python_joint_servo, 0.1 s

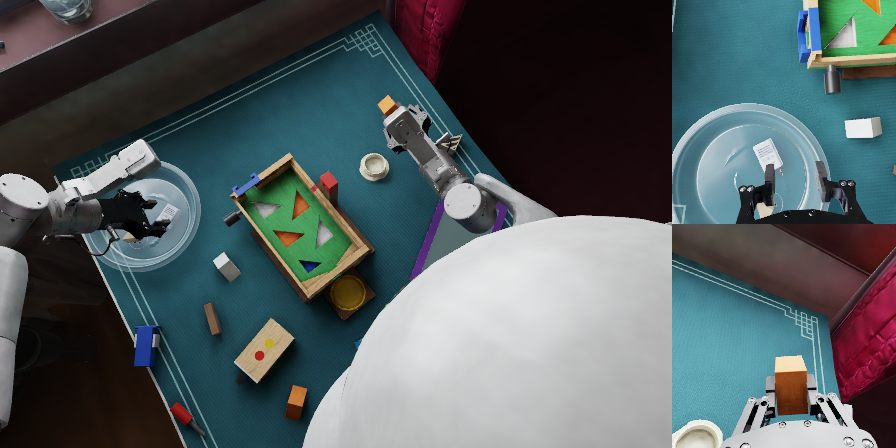R joints -24 26 -14 -112 0 22 -19, 431 -263 120, 93 -9 -37, 9 -89 45, 27. L joints -71 46 88 -69 -27 17 -62, 487 211 133, 4 -44 -90, -99 -11 1, 38. Camera 124 56 916, 22 -14 -97, -52 -86 0
right.servo_j([-0.426, 0.450, -0.239, -1.956, -0.004, 0.382, -0.335])
right.gripper.move(0.027)
left.servo_j([-1.233, 0.808, 1.535, -1.196, -0.473, 0.297, -1.081])
left.gripper.move(0.038)

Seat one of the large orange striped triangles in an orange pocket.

right.servo_j([-0.419, 0.519, -0.313, -1.997, -0.105, 0.419, -0.321])
right.gripper.move(0.016)
left.servo_j([-1.260, 0.794, 1.542, -1.241, -0.459, 0.302, -1.110])
